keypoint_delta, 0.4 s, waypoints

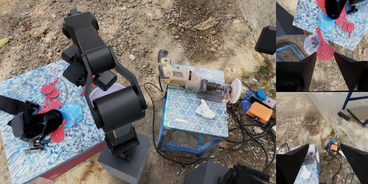R 402 360 358, 29 65 70, 93 -2 -36, 86. L -166 531 377, -17 98 6, -79 -17 59, 46. Camera 639, 0 86 52, 100 0 0

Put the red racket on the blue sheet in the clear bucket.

R500500500500500500500500500 L518643548510492532479500517
